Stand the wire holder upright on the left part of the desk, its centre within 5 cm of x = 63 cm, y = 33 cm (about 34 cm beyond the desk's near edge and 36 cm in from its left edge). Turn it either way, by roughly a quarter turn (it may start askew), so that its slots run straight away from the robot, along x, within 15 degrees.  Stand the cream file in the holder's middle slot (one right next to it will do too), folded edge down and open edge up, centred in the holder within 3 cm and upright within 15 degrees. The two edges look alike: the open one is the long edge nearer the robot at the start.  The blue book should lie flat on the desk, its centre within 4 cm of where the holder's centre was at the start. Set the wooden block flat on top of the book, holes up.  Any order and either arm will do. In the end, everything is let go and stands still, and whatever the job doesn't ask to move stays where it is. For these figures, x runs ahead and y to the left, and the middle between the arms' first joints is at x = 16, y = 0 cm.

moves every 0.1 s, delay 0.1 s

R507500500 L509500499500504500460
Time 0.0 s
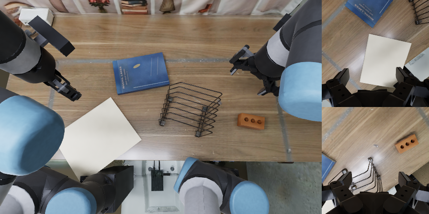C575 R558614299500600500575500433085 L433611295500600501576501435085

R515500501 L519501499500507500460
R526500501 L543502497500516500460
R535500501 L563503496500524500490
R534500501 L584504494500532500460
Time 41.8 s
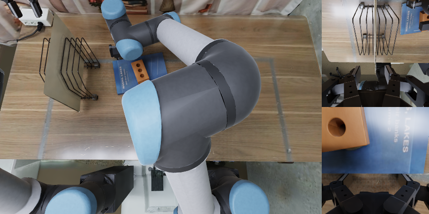C575 R460686361500600499402500479085 L407598344501587450600500503045

R501499443501479500500
R505498434500476500500
R509498427500473500500
R514497423500472500500
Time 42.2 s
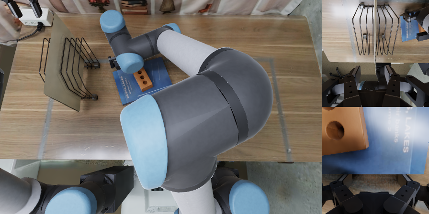C575 R460686349500600500406500465085 L407598344501587450600500503045

R518497421500471500500
R524497421500471500500
R528498421500471500500
R533498423500471500500
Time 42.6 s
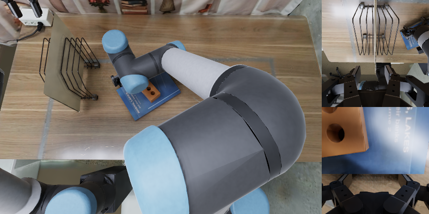C575 R465686328500600499419500441085 L407598344501587450600500503045

R537498425500470500500
R542498428501470500500
R546498430501470500500
R551498433501471500500
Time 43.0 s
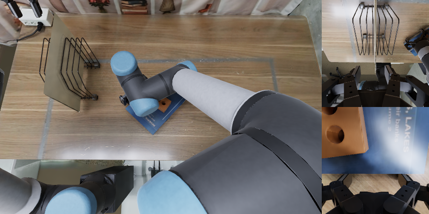C575 R472686312500600499434500425085 L407598344501587450600500503045

R555499436500471500500
R557499442500472500500
R557499448500473500500
R549499459500478500500
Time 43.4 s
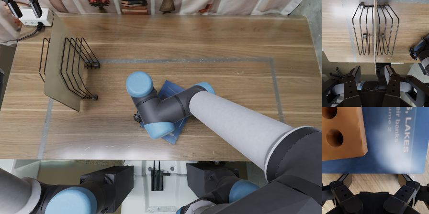C575 R486686295500600500457500410085 L407598344501587450600500503045

R541499468500482500500
R530499478500488500500
R522499485500491500500
R514499491501495500500
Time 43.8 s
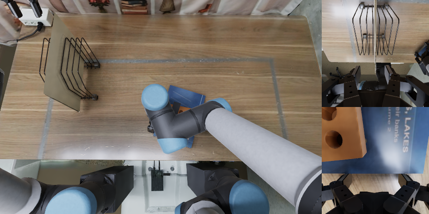C575 R494686288500600499469499405085 L407598344501587450600500503045

R509500495
R506500497
R504500499
R503499500
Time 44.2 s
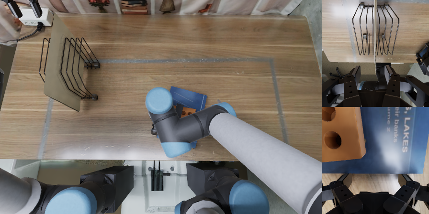C575 R496686286499600500472500404085 L407598344501587450600500503045

R503499500
R503499500
R502499500
hold
hold
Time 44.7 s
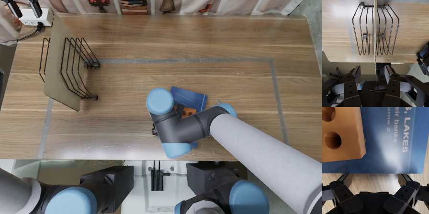C575 R497686286500600500472500404085 L407598344501587450600500503045

hold
R493494502
R487488504
R478467507
R470447509
R465427510
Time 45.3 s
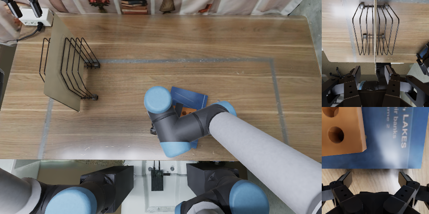C575 R495683287500600500472500404085 L407598344501587450600500503045

R462413510
R464414509
R466418508
R473434506
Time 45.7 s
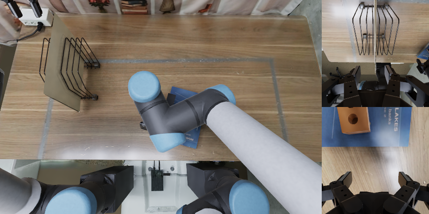C575 R487665289500600500472500404085 L407598344501587450600500503045

R478448504
R484464503
R488475502
R492485501
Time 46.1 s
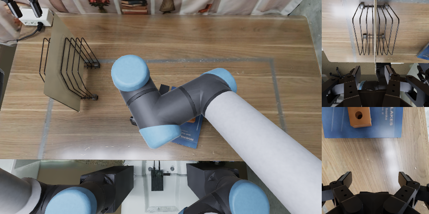C575 R482651290500600500472500404085 L407598344501587450600500503045

R494491501
R496495501
R496496501
R497497500
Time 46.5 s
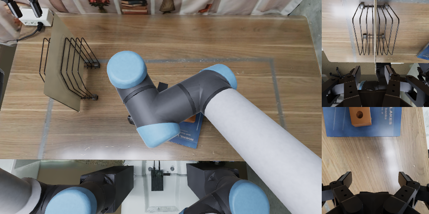C575 R481649291500600500472500404085 L407598344501587450600500503045

R497498500
R497498500
R497499500
hold
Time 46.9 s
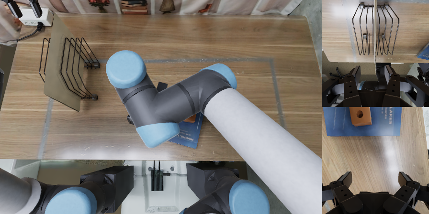C575 R481648291500600500472500404085 L407598344501587450600500503045

hold
hold
hold
hold
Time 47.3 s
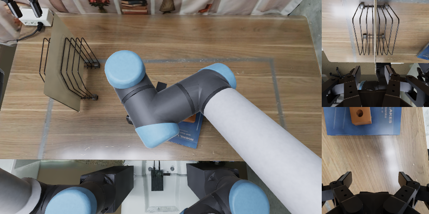C575 R480648291500600501472500404085 L407598344501587450600500503045

hold
hold
hold
hold
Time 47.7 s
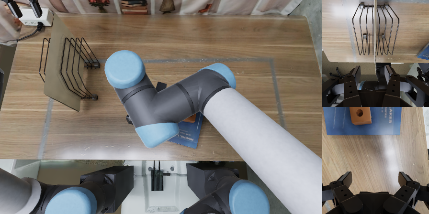C575 R480648291500600500472500404085 L407598344501587450600500503045

hold
hold
hold
hold
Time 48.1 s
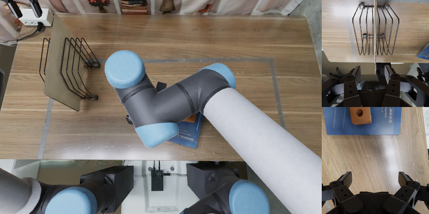C575 R480648291500600500472500404085 L407598344501587450600500503045

hold
hold
hold
hold
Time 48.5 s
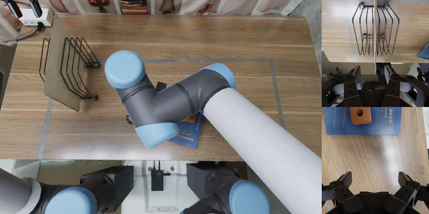C575 R480648291500600500472500404085 L407598344501587450600500503045

done
